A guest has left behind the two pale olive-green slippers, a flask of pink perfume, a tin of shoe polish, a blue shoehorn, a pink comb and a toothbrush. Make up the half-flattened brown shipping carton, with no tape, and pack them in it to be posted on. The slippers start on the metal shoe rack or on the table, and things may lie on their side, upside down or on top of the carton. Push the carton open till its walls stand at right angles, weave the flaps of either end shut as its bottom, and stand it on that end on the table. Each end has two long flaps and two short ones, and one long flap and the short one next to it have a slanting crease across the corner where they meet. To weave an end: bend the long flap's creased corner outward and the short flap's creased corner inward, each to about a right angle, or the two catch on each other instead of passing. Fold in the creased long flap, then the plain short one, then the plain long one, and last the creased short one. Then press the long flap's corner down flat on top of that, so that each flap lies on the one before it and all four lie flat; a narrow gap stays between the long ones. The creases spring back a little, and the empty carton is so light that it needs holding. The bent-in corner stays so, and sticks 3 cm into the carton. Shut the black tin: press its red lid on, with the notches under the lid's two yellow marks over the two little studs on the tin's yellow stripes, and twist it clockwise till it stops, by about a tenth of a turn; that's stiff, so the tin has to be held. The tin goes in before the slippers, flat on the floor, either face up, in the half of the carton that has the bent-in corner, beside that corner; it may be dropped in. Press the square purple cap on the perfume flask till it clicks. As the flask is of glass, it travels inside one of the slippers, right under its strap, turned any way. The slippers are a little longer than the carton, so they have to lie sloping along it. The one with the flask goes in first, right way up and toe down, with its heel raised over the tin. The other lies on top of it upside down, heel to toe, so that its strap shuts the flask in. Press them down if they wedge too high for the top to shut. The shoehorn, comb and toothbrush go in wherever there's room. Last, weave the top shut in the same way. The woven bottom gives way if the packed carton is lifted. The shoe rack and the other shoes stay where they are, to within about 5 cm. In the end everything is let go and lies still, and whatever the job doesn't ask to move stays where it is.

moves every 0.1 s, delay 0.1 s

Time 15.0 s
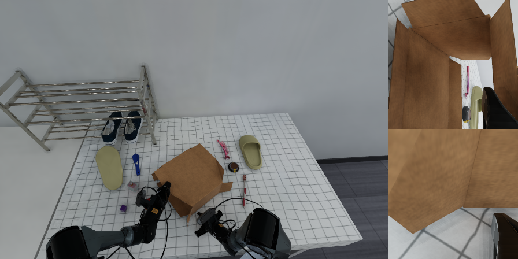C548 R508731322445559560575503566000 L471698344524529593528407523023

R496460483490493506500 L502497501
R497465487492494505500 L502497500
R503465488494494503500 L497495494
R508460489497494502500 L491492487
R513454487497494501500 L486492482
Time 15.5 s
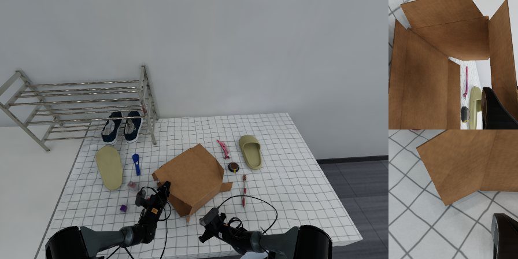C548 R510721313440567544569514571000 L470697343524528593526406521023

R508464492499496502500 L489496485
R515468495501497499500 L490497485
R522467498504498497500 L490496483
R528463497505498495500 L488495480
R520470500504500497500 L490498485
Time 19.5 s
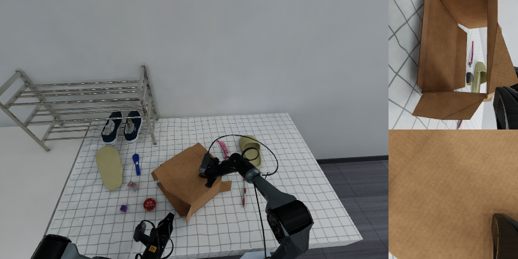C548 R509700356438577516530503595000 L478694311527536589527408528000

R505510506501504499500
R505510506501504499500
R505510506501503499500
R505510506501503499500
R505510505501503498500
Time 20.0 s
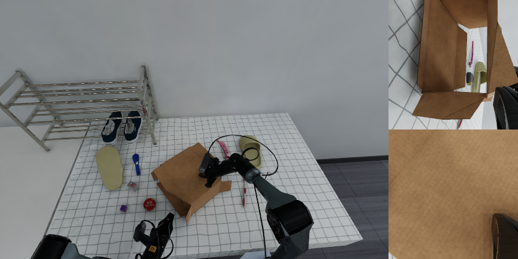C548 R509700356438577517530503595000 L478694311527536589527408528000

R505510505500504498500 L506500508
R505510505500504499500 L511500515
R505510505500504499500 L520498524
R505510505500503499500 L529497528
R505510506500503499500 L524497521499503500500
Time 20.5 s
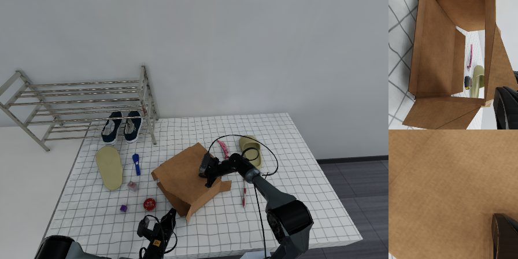C548 R509700356438577517530503595000 L482693317525535590527408529000

R505510505500504499500 L521495519499504500500
R505510505500504498500 L518492520499503500500
R505510505500503498500 L518495523
R505510505500503499500 L517500523
R505510506501503499500 L506505502500506501500
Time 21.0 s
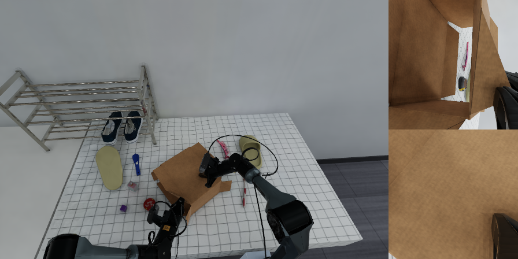C548 R509700356438577517530503595000 L489691327525536590527408529000

R505510505501503499500 L495507480500508500500
R505510505500503498500 L489508471499509500500
R505510505500503498500 L497509466499512499500
R505510505500504499500 L506509465500514498500
R505510505500504499500 L510508469500513498500
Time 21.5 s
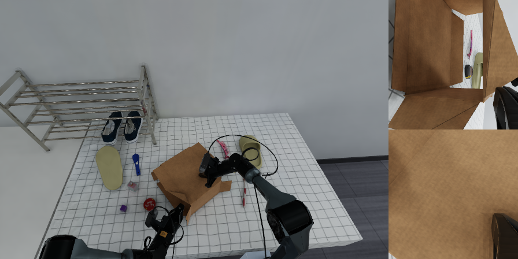C548 R509700356438577517530503595000 L489696317537537585533409526000

R505510505500503499500 L514509469500514498500
R505510505500503499500 L518511468501516499500
R505510505500503499500 L516511473501515499500
R505510505500503498500 L507516493500509499500
R505510505500504498500 L498520511500504500500
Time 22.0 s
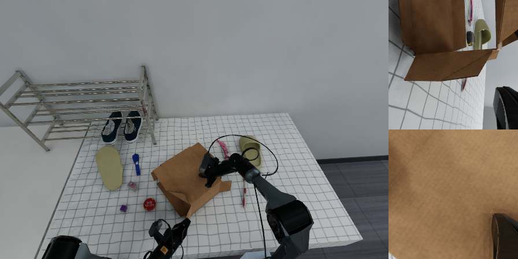C548 R509700356438577517530503595000 L495699307553536577535408518000

R505510505500504499500 L488519518
R505510505500503499500 L483516516
R505510505500503499500 L482513512
R505510505500503499500 L486510508
R505510505500503498500 L490511507
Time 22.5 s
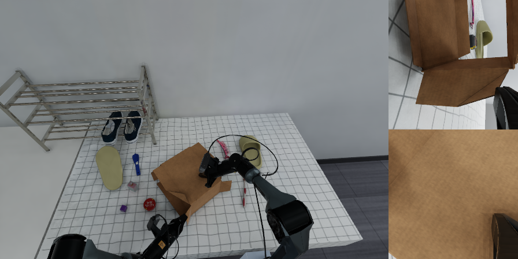C548 R509700356438577517530503595000 L490704314553535577535408517000

R505510505500503498500 L494511507
R505510505500503499500 L495511507
R505510505501503499500 L496512506
R505510505500503499500 L496511505
R505510505500503498500 L496511505
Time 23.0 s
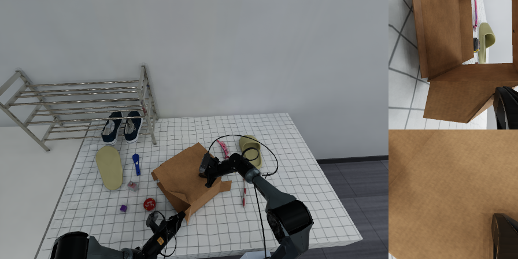C548 R509700356438577517530503595000 L489707317554535576535408518000

R505510505500503498500 L496510506
R505510505500504499500 L496507504
R505510505500503499500 L496505502
R505510505500503499500 L496503500
R505510505500503499500 L496503500
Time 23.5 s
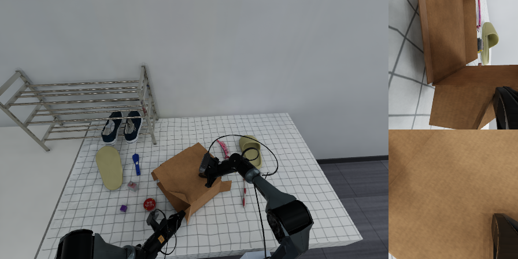C548 R509700356438577517530503595000 L489708318554536576535408518000

R505510505500503498500 L496503500
R506510505500503498500 L496503500
R505510505500504499500 L497502500
R505510505500503499500 L498501500
R505510505500503499500
R505510505500503498500
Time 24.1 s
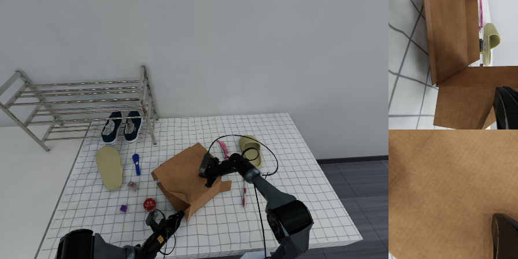C548 R509700356438577517530503595000 L488709318554537576536409519000

R505510505500503498500
R505510505500504499500
R505510505500503499500 L485490508500498499500
R505510505500503499500 L471480517500496499500
R505510505500503499500 L463470528500496500500
R505510505500504498500 L463467534499497502500
R506510505500503498500 L465466536499498503500
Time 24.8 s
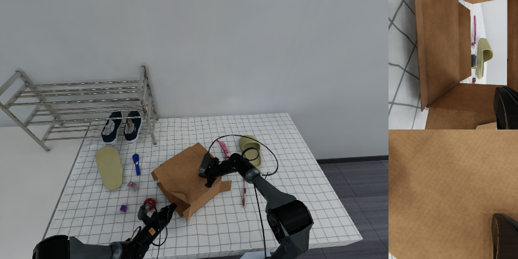C548 R509700356438577517530503595000 L476701327549536580532408522000

R505510505500503499500 L467463538500498502500
R505510505500503499500 L480469538
R505510505500503499500 L491476538500499501500
R505510505500503498500 L502497527
R505510505500503498500 L507517517
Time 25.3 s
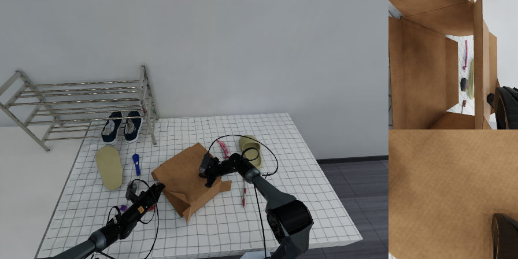C548 R509700356438577517530503595000 L467691342546536581533408522000

R505510505500504499500 L504531507
R505510505501503499500 L500535502
R505510505500503499500 L505535504
R505510505500503498500 L512535508
R505510505500503498500 L518528513
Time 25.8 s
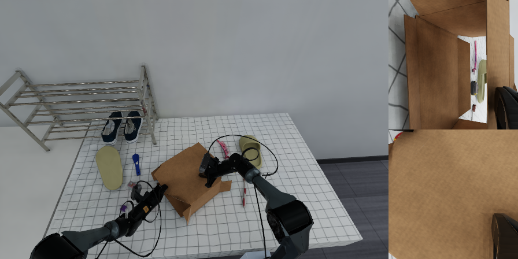C548 R509700356438577517530503595000 L469705345546536581532408523000

R505510505500504499500 L521519515
R505510505500503499500 L501510509499499501500
R505510505500503499500 L480504501499498501500
R505510505500503499500 L467502495498498501500
R505510505500503498500 L462502500497498502500
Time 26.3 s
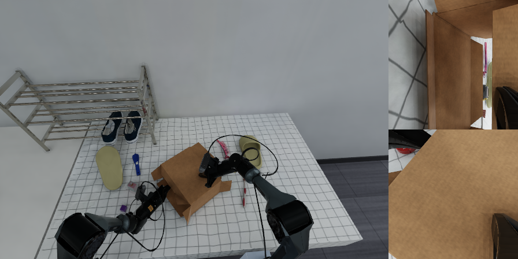C548 R509700356438577517530503595000 L467712346543540581533410527000

R505510505500503498500 L462500509496497502500
R505510505500504499500 L467501512496497502500
R505510505500503499500 L470503519494497503500
R505510505500503499500 L473501527494497504500
R505510505500503499500 L473501533494496504500
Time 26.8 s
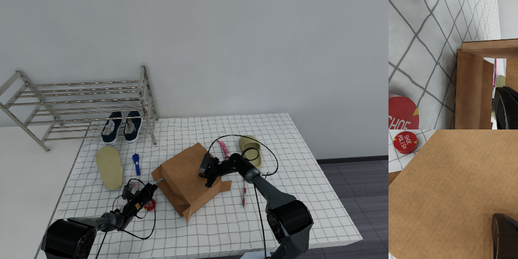C548 R509700356438577517530503595000 L452712351539546580534412534000

R505510505500503498500 L480502525495497503500
R505510505500503498500 L479505525494496504500
R505510505500504499500 L476505528494496504500
R505510505500503499500 L472506533493495505500
R505510505500503499500 L477504526494496504500
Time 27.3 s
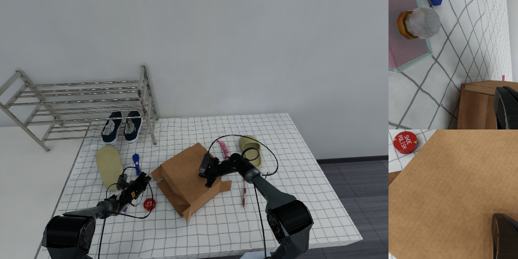C548 R509700356438577517530503595000 L443714363533553578536417542000

R505510505500503498500 L496503527495497503500
R505510505500503498500 L511501530496497502500
R505510505500504499500 L513499524498498502500
R505510505500503499500 L516499503
R505510505500503499500 L519499485
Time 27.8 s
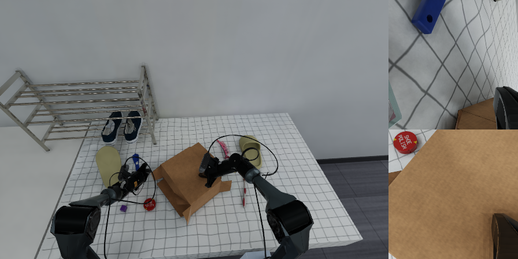C548 R509700356438577517530503595000 L444715371530558576536419547000

R505510505500503499500 L523500473
R505510505500503498500 L524498468
R505510505500503498500 L530496473
R505510505500504499500 L535495480
R505510505500503499500 L534494492
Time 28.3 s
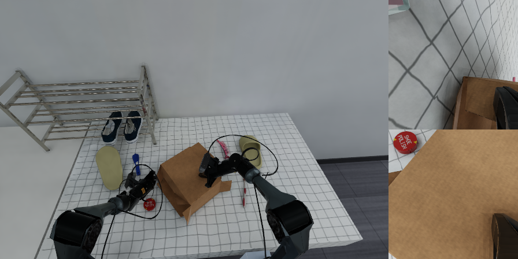C548 R509700356438577517530503595000 L456716361529558576536420548000

R505510505500503499500 L531495499
R505510505500503498500 L514494498
R505510505500503498500 L501495494501502501500
R505510505500503499500 L493496491502503502500
R505510505500503499500 L490496490502503501500
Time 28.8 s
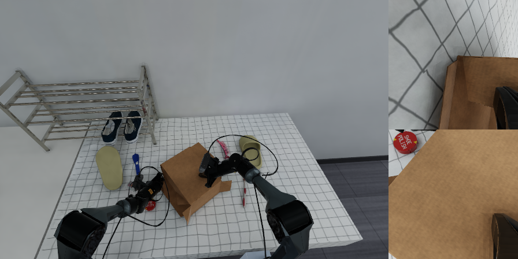C548 R509700356438577517530503595000 L461716358528559576538421548000

R505510505500503499500 L490495492
R505510505500503498500 L493493494
R506510505500503498500 L496493497502501500500
R505510505500504499500 L497491498505505504500
R505510505500503499500 L497490498507510507500
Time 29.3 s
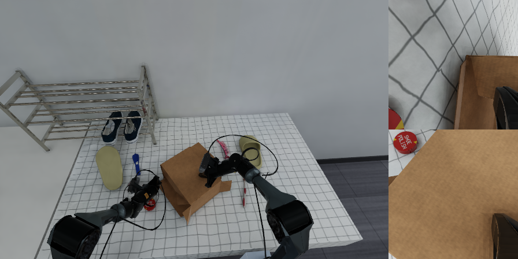C548 R509700356438577517530503595000 L458716355529559575540421546000

R505510505500503499500 L500489499510515511500
R505510505500503499500 L504488500511518513500
R505510505500503498500 L504490500508513509500
R506510505500503498500 L503492501505507504500
R505510505500503499500 L502493502503502501500
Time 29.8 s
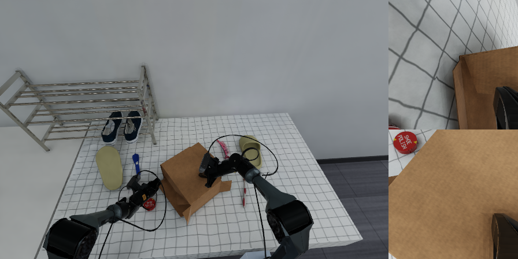C548 R509700356438577517530503595000 L458714354536557574558424530000

R505510505500503499500 L501493502
R505510505500504499500 L500494502
R505510505500503498500 L499494502
R505510505500503498500 L500495502
R505510505500503499500 L500496502
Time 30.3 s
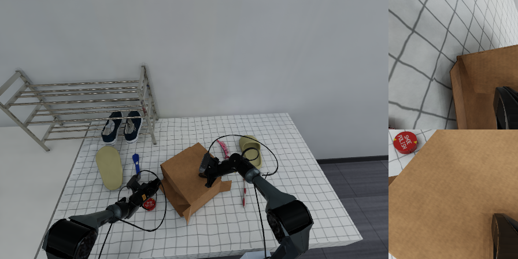C548 R509700356438577517530503595000 L458713355536556575558424529000

R505510505500503499500 L500497501
R505510505500503499500 L500498501
R505510505500503498500
R505510505500503498500
R505510505500503499500
R505510505500503499500 L502498500504506505500
R505510505500503499500 L504496499507512509500
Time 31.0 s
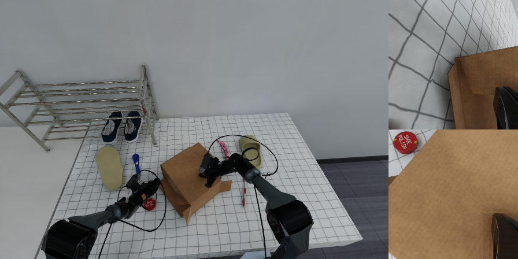C548 R509700356438577517530503595000 L458712355536555575558424528000

R505510505500503498500 L506495498509517512500
R505510505500503498500 L507495496510519513500
R505510505500503499500 L507496495510519513500
R505510505500503499500 L507496494510519514500
R505510505500503499500 L507498493510520514500
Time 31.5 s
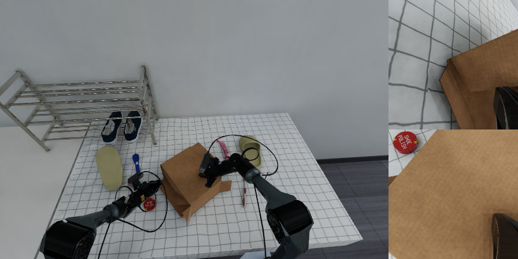C548 R509700356438577517530503595000 L460711354544553572574433504000

R505510505500503498500 L506499492510520514500
R505510505500503498500 L506500491509520513500
R505510505500504499500 L506500490509520513500
R505510505500503499500 L505501489509520513500
R505510505500503499500 L505501489509520513500
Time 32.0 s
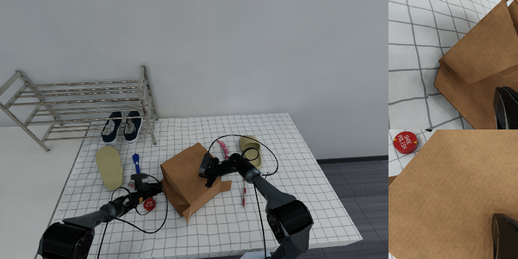C548 R509700356438577517530503595000 L462711351553554566583449476000

R505510505500503498500 L504502488509520513500
R505510505500503498500 L503503487508520513500
R505510505500504499500 L502505486508520513500
R505510505500503499500 L501506486508520513500
R505510505500503499500 L500508485508521513500
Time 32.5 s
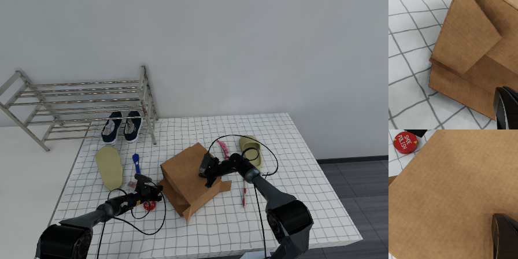C548 R509700356438577517530503595000 L463712346559558556580468449000

R505510505500503498500 L498510484507521513500
R505510505500503498500 L498513483507521513500
R505510505500503499500 L497516482506521513500
R505510505500503499500 L497523481506521512500
R505510505500503499500 L497531479505522511500
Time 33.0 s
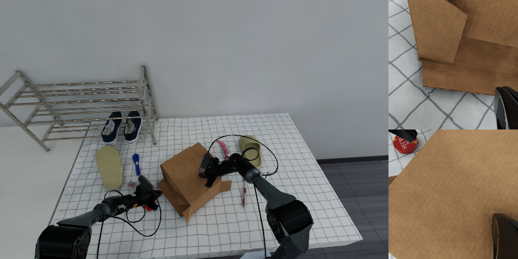C548 R509700356438577517530503595000 L462715340563563546565488425000

R505510505500503498500 L500536477504522509500
R505510505500503498500 L502539476504522508500
R505510505500503499500 L510534488502515505500
R505510505500503499500 L518528500500508502500
R505510505500503499500 L515517504
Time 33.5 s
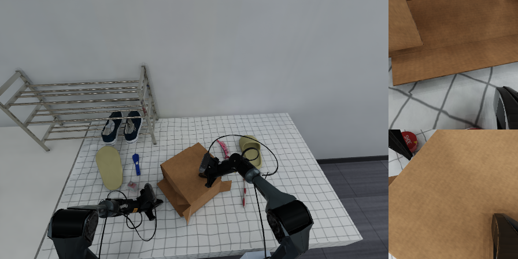C548 R509700356438577517530503595000 L464728335567567533545500411000

R505510505500503498500 L508509504
R506510505500503498500 L506505503
R505510505500504499500 L509505504
R505510505500503499500 L512504506
R505510505500503499500 L512505507497499501500
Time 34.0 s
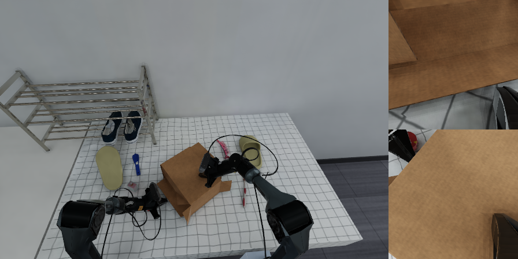C548 R509700356438577517530503595000 L468729338568565533544500410000

R505510505500503498500 L510495506497498501500
R505510505500503498500 L509484506498498500500
R505510505500503499500 L512478509
R505510505500503499500 L516477512
R505510505500503499500 L515485511
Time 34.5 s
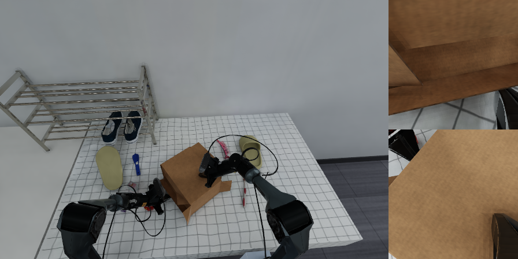C548 R509700356438577517530503595000 L473723342567566533545499411000

R506510505500503498500 L512491508
R505510505500503498500 L510494506
R505510505500503499500 L510494506
R505510505500503499500 L510494506
R505510505500503498500 L508495505
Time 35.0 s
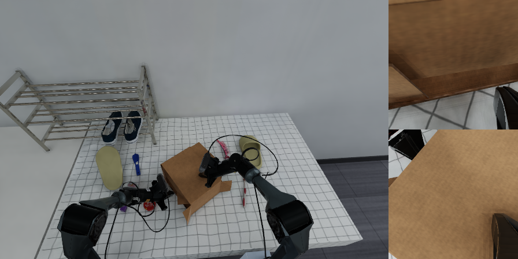C548 R509700356438577517531504595000 L476721345567567533545499411000

R505510505500503498500 L505497503
R505510505500503499500 L503499502
R505510505501503498500 L503499502
R505510504500503498500 L503499502
R505510504500503499500 L503499501
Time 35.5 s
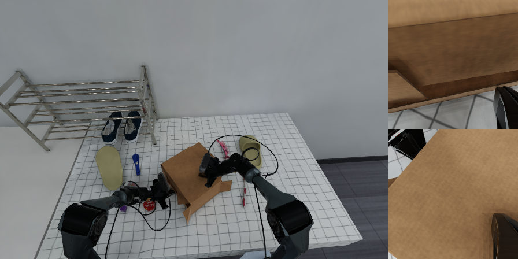C548 R509700357438577517531503595000 L476721345567567533545499411000

R505510505500503499500 L502500501
R505510504500503498500
R505510504500503498500
R505510504500503499500
R505510504500503498500
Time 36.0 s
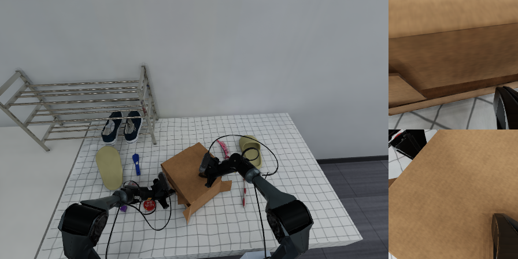C548 R509700357438577517531503595000 L477720345567567533545499411000

R505510504500503498500
R505510504500503499500 L494488482499500497500
R505510504500503498500 L488475464499500494500
R505510504500503498500 L486472453498500492500
R505510504500503499500 L486478451497500492500
R505510504500503498500 L487484454497500493500
R505510504500503498500 L490491467498500496500
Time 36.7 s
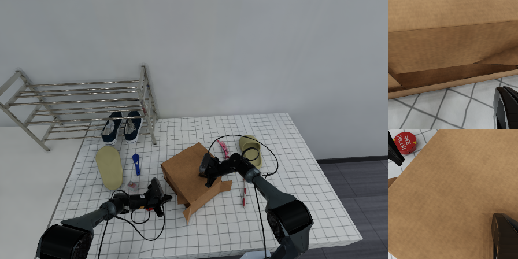C548 R509700357438577517531503595000 L474710331573560533545495411000

R505510504500503499500 L498490468498501493500
R505510504500503498500 L505488465498501490500
R505510504500503498500 L509486462498501488500
R505510505500503499500 L519479466498500483500
R505510505501503498500 L529474469499501480500
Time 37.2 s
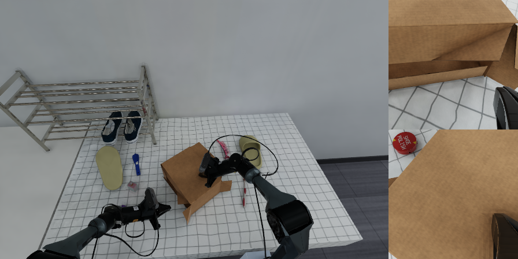C548 R509700357438577517531504595000 L477703319581550532543488411000

R505510504500503498500 L537470477499499477500
R505510504500503499500 L540469485499497476500
R505510504500503499500 L540475493498492478500
R505510504500503498500 L538484498497489481500
R505510504500503498500 L526493501496489487500
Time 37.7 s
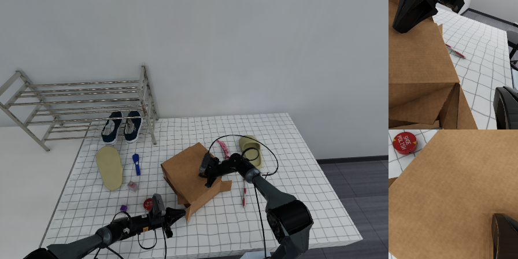C548 R509700357438577517531504595000 L495691313591522534540474412000

R505510504500503499500 L522508500496484494500
R505510505501503498500 L524520497495481498500
R505510504500503498500 L516533494496478505500
R505510504500503499500 L505540494497477510500
R505510505500503499500 L497529497499483509500
